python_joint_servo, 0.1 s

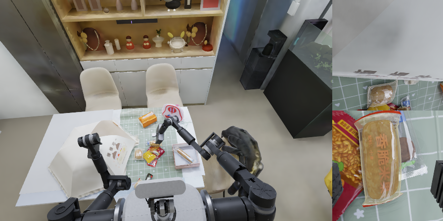R joints -32 102 50 -33 42 73 -56, 628 35 89, 10 33 -94, 99 -10 6, 63. L joints 39 107 -94 -104 23 135 -78, 489 435 251, 31 0 -95, 95 -1 31, 80. Camera -103 -16 1342, 64 -4 -77, -9 -100 -2
right.servo_j([-0.556, 1.783, 0.867, -0.573, 0.727, 1.272, -0.973])
right.gripper.move(0.063)
left.servo_j([0.678, 1.867, -1.641, -1.812, 0.409, 2.352, -1.365])
left.gripper.move(0.080)

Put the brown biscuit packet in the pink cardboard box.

right.servo_j([-0.570, 1.809, 0.938, -0.475, 0.690, 1.228, -1.088])
right.gripper.move(0.064)
left.servo_j([0.673, 1.866, -1.641, -1.809, 0.408, 2.353, -1.365])
